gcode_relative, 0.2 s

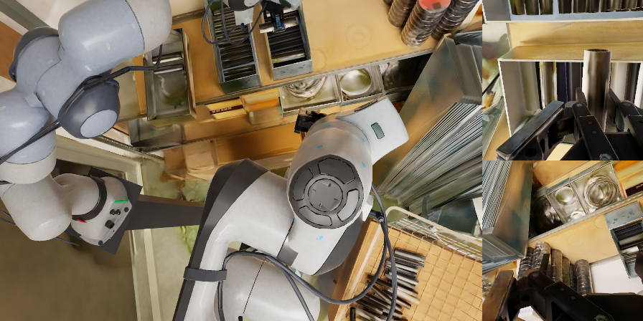R 352 -332 873, 47 1 -88, -3 100 -1, 87. L 646 -83 615, 0 0 -100, 87 49 -1, 26. Camera 162 -320 1505, 9 22 -97, 35 -92 -17

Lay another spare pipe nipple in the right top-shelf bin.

T1 G91 G1 X0.0 Y0.0 Z0.0 A0.0 B0.0 C0.0 S88.0
T2 G91 G1 X3.1 Y-4.3 Z-2.0 A0.0 B0.0 C0.0 S0.0
